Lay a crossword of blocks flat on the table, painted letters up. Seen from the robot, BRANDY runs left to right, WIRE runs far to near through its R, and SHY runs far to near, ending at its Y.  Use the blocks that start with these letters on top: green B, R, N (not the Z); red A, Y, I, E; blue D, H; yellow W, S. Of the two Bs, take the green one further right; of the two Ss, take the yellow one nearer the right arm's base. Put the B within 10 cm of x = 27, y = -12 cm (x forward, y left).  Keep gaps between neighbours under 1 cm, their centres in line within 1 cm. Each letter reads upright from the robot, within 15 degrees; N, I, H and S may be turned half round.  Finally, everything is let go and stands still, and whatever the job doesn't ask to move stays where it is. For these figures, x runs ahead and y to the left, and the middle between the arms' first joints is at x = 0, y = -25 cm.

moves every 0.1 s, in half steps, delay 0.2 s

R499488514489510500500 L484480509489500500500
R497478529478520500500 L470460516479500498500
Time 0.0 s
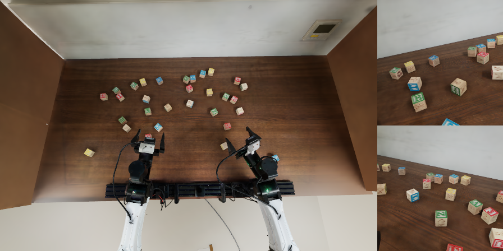C573 R554690299455513589589495546100 L460690302510509599599512488099

R501458541474530501500 L463428522477502499500
R512426552480540501500 L476400523484510498500
R519420557481544503500 L480400524483514500500
R519426557480546503500 L480404524483516500500
R516428553481544505500 L479404526485516500500
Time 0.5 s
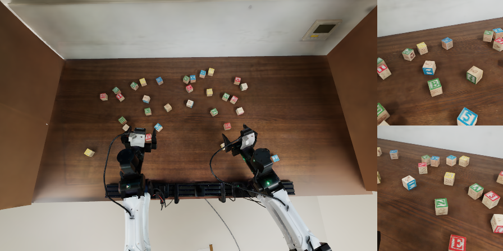C573 R551689304466535587593500536100 L450684305503533594600507494099

R511426554483544506500 L477402525486516503500
R511424554483544506500 L475402527486514503500
R507424554483542506500 L471400530487514506500
R504424555484542509500 L469400531487512506500
R500424554484540509500 L465402529487512506500
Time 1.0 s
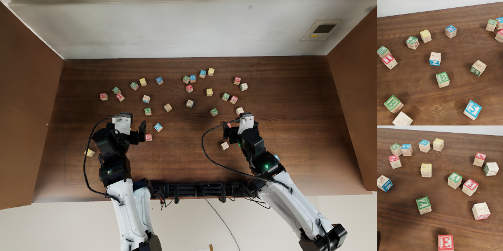C573 R552683312487555583599501515100 L443673309506553585600502492099

R498422555486540509500 L462402530487510506500
R496424554486540509500 L462402532487510506500
R495440541496530509500 L475426525497508507500
R495444539499528508500 L476434523499508508500
R498450533495526507500 L477438515493506506500
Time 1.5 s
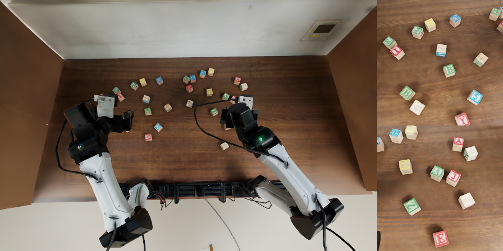C573 R552675320506572570600499493100 L434660314509569572599498489099

R495448541495524507500 L470436521493504506500
R496456533502518507500 L478452517500504506500
R497460529502516505500 L480458512502504507500
R501462524501516503500 L482460508500502506500
R500464528501516503500 L480458512500502506500
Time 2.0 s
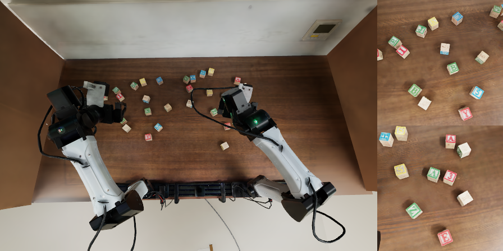C573 R550670324513578562598499481100 L430653317511575565599497488099

R502468527501516503500 L483464511500502506500
R503468525503514503500 L484466509500502506500
R505468526503514503500 L484468509500502506500
R506468524504514501500 L484468509502502507500
R504472523504514501500 L484470509502502505500
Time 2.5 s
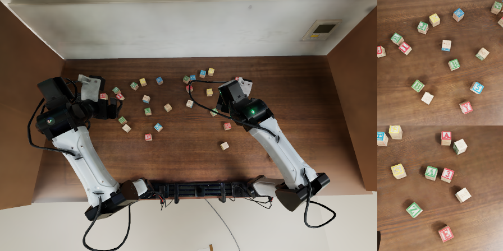C573 R550668326516581556597497476100 L428648318511579561599496487099

R505476519506510502500 L487474506
R506478517506508502500 L492478503505502504500
R507478516506506500500 L496482500505502504500
R505478515508506501500 L497482501505502504500
R503482514506506500500 L497484503505502504500
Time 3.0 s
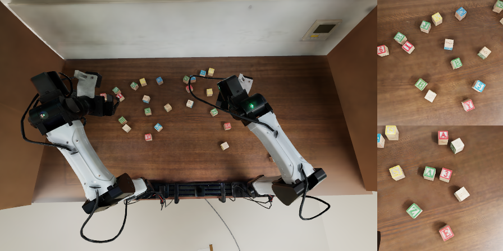C573 R550666328518582554596497472100 L426646319511580559599496487099

R505484510506506500500 L497484503505502504500
R505490509 L497488501
R505496504 L497492501
hold
hold
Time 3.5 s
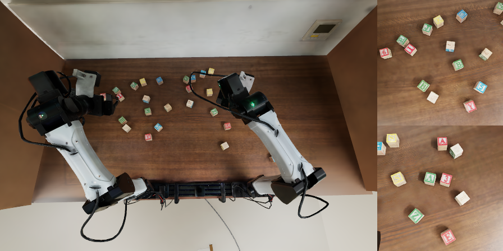C573 R550664329519581556595498470100 L426645320510579560599498487099

hold
hold
R501506509497498501460 L497510507500492500460
R504514517495498502460 L492520514497484501460
R510530534493496502468 L485542526494476500469
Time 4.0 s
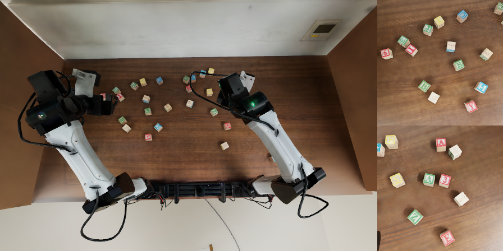C573 R550664330520581556595498469079 L425644320509579561599499487079

R510542545492494503486 L483560532491472496487
R511552547490492503494 L481570538489470496494
R512560546488490504500 L479574541489468496500
R510566545486488503500 L476580544489466496500
R511572543484488502500 L476586544487466495500
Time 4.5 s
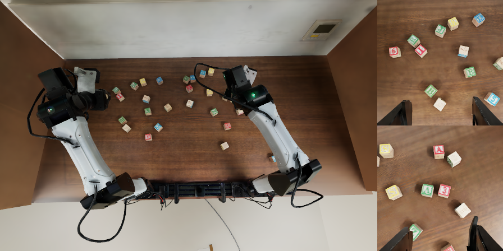C573 R554668339520581555594500466047 L421651327500580560600500499048

R509574542482486502500 L475588542485466494500
R509572542484488502500 L477584543487466495500
R510566547486488503500 L477584543487466495500
R508558550488488504500 L477584543488468497500
R507552552491488505500 L477586543488468497500
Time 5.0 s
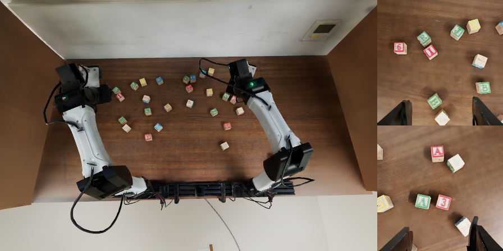C573 R560682351519585549594498467047 L415666338490583555598500518048

R507550554491488505500 L478586541489466496500
R507550554491488505500 L478586541489466496500
R507552554491488505500 L478586541489466496500
R507552554491488507500 L477584543491468496500
R507552554491488507500 L477576547493468497500
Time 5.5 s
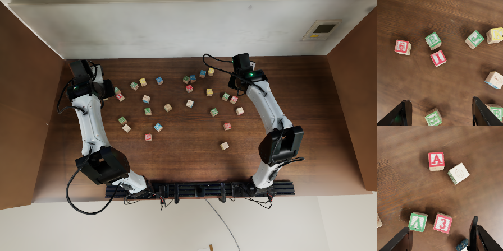C573 R565693363517588545595497469047 L410681348483586548594499535048

R507552554493490508500 L476564551496468500500
R507554552491490505500 L474556554497466501500
R507554552491490505500 L474554554497466501500
R507556552491488507500 L474558554498466499500
R508554546489490506500 L476556551500468500500
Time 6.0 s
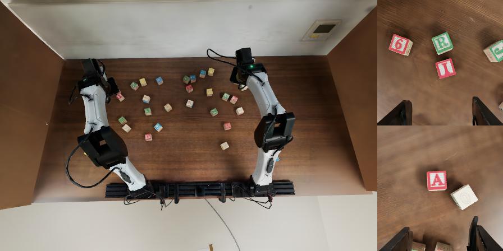C573 R569703375515590542595498470047 L405697357478590538586500551048

R504548538491490507500 L481550544500472500500
R500540532493490506500 L485540537499476502500
R493526519496490505500 L494522526501482503500
R491516507496490505500 L496518520499484502500
R487510499496492505500 L497518518499486502500
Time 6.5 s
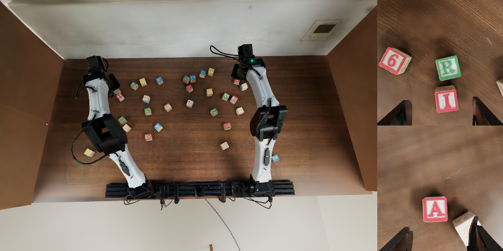C573 R572710383514591538596498471047 L401707364474591534579500562048

R487508499496492505500 L496522520499488502500
R490512498496494505500 L499526514497488501500
R489516496494494504500 L501524513497490501500
R491514496494494504500 L501520513497490501500
R494508498 L501518513497490501500
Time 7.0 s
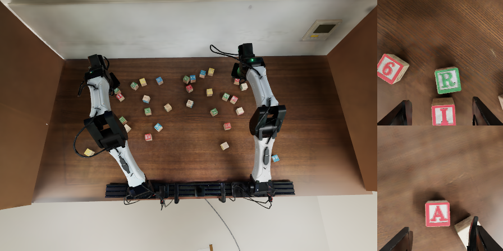C573 R572710384512591539596498473047 L400710368472591532575499567048

L501518513497490501500
L503516510499492504500
L504512506499494504500
L507508505
L507508505
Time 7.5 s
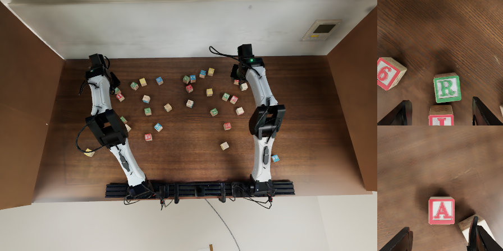C573 R571712384510593537597499475047 L399712369472591530572499569048

L507508505
L505508504
L505506504
L501504503
hold
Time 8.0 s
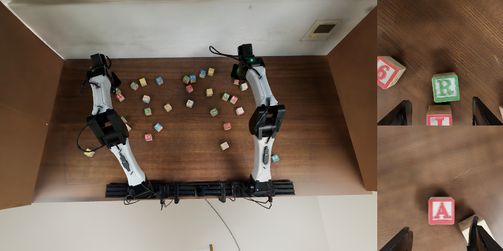C573 R571712384510592537597499475047 L399713369471591529572501570048

hold
hold
hold
hold
hold
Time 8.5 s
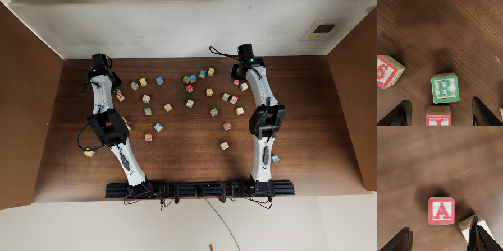C573 R571712384510592537597499475047 L399713370470591529571501571048

L496512505501498498500
L493526512501494498500
L492542514500490500500
L494550510498490499500
L496540505498490499500
L499520504500494500500
L499502504
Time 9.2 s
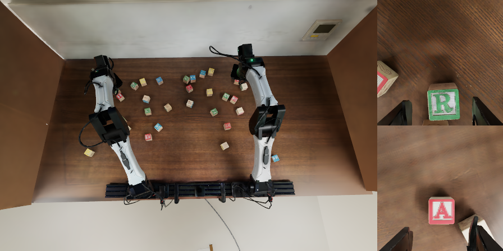C573 R571712384510592537597499475047 L398720372469591527568501573048

L501496503
L501496503
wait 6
L500508500
L500516500
L501522496
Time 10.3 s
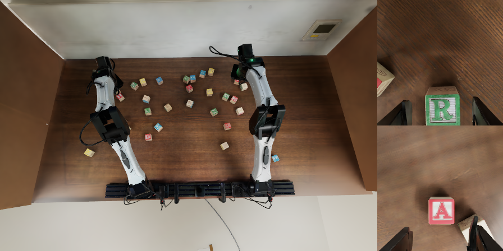C573 R571712384510592537597499475047 L398721373468591527566501575048

L504532489
L506538485493500497500
L505542483493500497500
L505540483493500497500
L505540483491500496500
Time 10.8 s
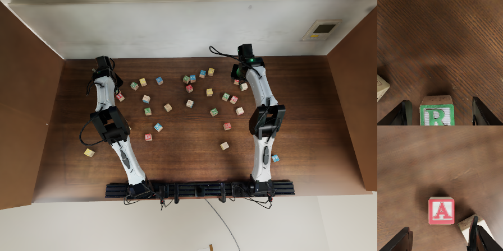C573 R571712384510592537597499475047 L397721374467589530566499575048

L504538484493500497500
L504536484493500497500
L505536483491500496500
L505534481491500496500
L505534483491500496500
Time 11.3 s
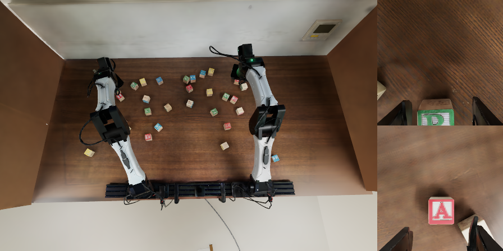C573 R571712384510592537597499475047 L397723375467589531566499575048

L505534481491500496500
L505532483491500496500
L504528484491500496500
L502518490
L503508493
L501502496
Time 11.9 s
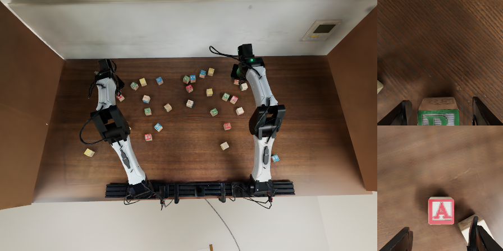C573 R571712384510592537597499475047 L398727373468590528566500575048

hold
hold
hold
hold
hold
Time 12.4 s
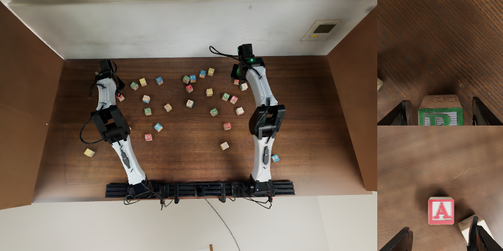C573 R571712384510592537597499475047 L398727372468591527566501575048

L500498500502500501460
L500498500502500501460
L500498500502500501471
L500498500500500500471
L500498500500500500471
L494482515506500502490
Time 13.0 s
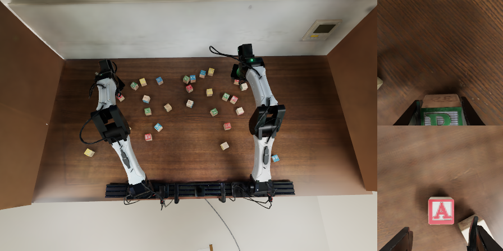C573 R571712384510592537597499475047 L398727372468591527566501575030

L489466528509500504490
L489438528509500504490
L490412526509500504490
L498402516509502504490
L505404510509504504490
L519412497507506503490
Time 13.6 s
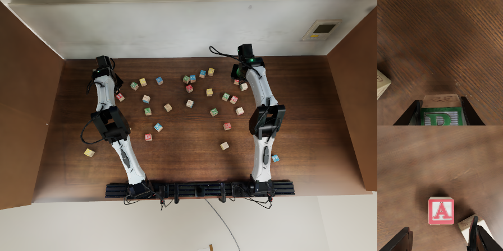C573 R571712384510592537597499475047 L398721374468591527566501575030

L530398495511508504490
L546384486513512505490
L556376477513516505490
L563398471511518504490
L564426467511520504490
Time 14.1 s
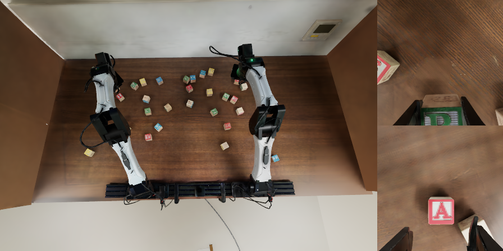C573 R571712384510592537597499475047 L402713370469592526568502573030

L568448464510522502490
L569456461508522501490
L571454461508522501490
L570450463510522502490
L571450466510522502490
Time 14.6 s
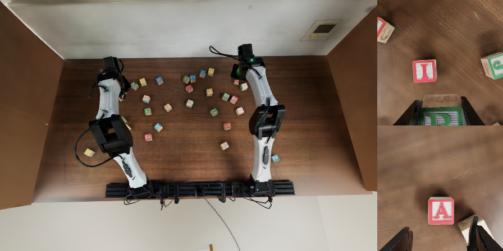C573 R571712384510592537597499475047 L415707360471591529575503566030

L571454466510522502490
L571458466511522500490
L570462465511522500490
L570462465511520500490
L571464466511520500490
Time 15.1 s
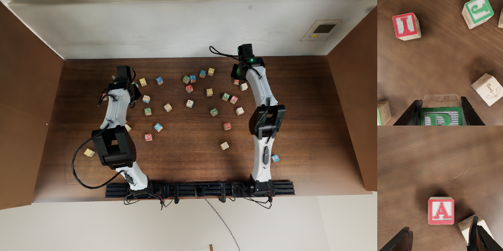C573 R571712384510592537597499475047 L429706350475592531582503557030

L571466466511520500490
L570468465511520500490
L570470465510520497490
L570472465510518497490
L569474467510518497490
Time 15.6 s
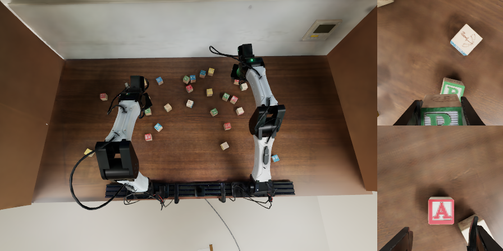C573 R571712384510592537597499475047 L443706340479592534589503546030

L570476465510518497490
L569478467511516498490
L570478465511514498490
L567480466510514497490
L563480465510512497490
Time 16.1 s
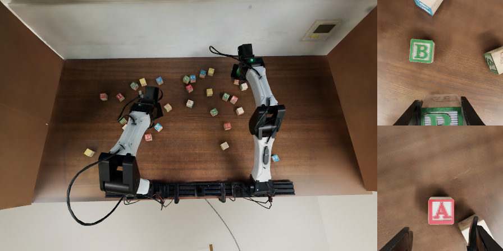C573 R571712384510592537597499475047 L458708329484592536594503533030

L561482466511512498490
L563482467511512498490
L563482467511512500490
L563484467509510499490
L563486467510510497490
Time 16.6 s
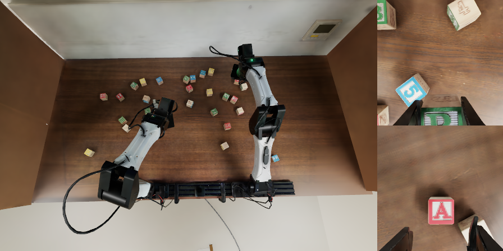C573 R571712384510592537597499475047 L473710318490592537598502520030

L561488464510510497490
L558486467510508497490
L551484475510506497490
L541482484510504495490
L524480494510502495490
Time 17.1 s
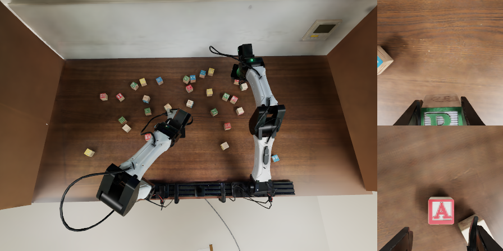C573 R571712384510592537597499475047 L485712309494592538599503510030

L522480498510500495490
L522478498510502497490
L525480497510502497490
L520480499510502497490
L517482500510500497490
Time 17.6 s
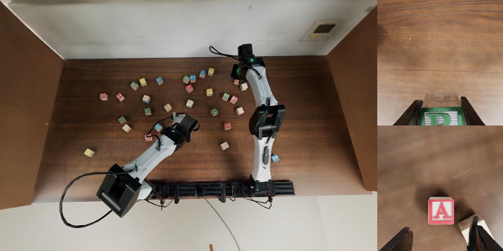C573 R571712384510592537597499475047 L490713305495592538600503506030

L517482500510502497490
L519482501508502497490
L517482500508502497490
L513482505508500497490
L508482507508498497490
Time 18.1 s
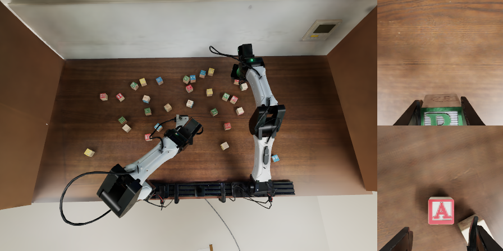C573 R571712384510592537597499475047 L493713303496592539600502504030

L505480509508498497490
L505480509508500497490
L505480509508500497490
L505480509508500497490
L505482509507500498490
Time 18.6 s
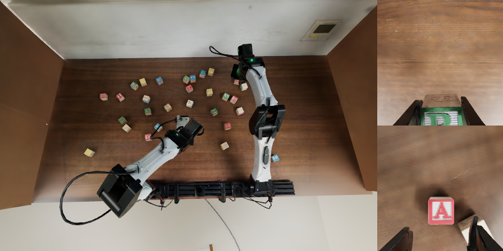C573 R571712384510592537597499475047 L494713303496592539600502504030

L505484509507500498490
L504488506
L504490506
L504492506
L503496503
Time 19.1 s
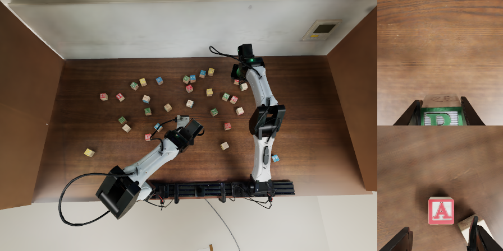C573 R571712384510592537597499475047 L494712303497591542600502504030

L503496503
L503496503
L503496503
L503496503
L503496503
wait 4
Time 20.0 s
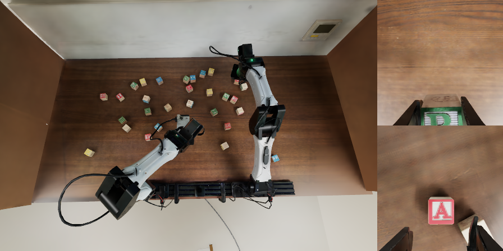C573 R571712384510592537597499475047 L494711304497590543600501504030

L501526503
L500546504
L493558495494502504490
L478576479487502512490
L478574479487502510490
L480566479488502508490
L478562479487502510490
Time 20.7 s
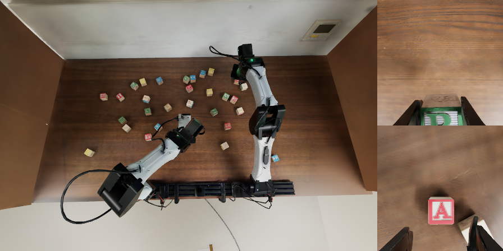C573 R571712384510592537597499475047 L497714307501588547600497504030

L479558477487502510490
L481556477487504510490
L479554477487502510490
L481554477488502508490
L481554477488502508490
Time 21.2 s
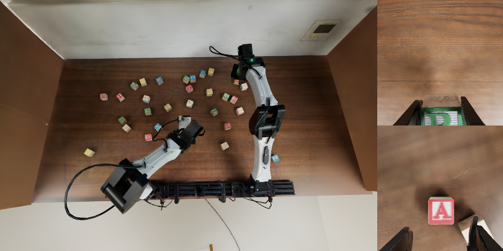C573 R571712384510592537597499475047 L497720307501588547600497504030

L479550477488502508490
L479544477487504510490
L479538477488504508490
L481536477488504508490
L481534477488504508490
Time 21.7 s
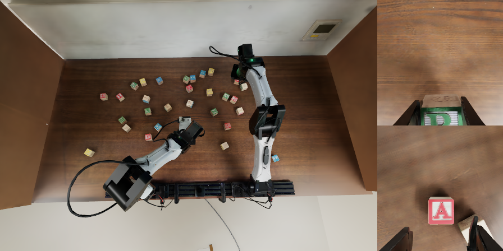C573 R571712384510592537597499475047 L497722307501589546600497504030

L481534477488502508490
L484528481491502507490
L490518487494502504490
L494508493
L499504497
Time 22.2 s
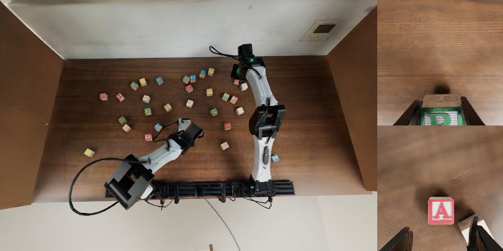C573 R571712384510592537597499475047 L495726304498590543600501503030

hold
hold
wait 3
L500500500500500500526
L500500500500500500526
L500500500500500500521
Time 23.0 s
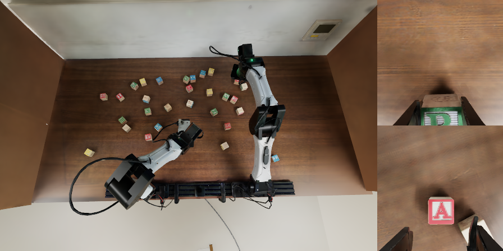C573 R571712384510592537597499475047 L495727304498591542600501503031

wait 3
L508482512503500497500
L517468524509500495500
L517440524509500495500
L515412523509500495500
L518408537514502492488
L525412553521506491488
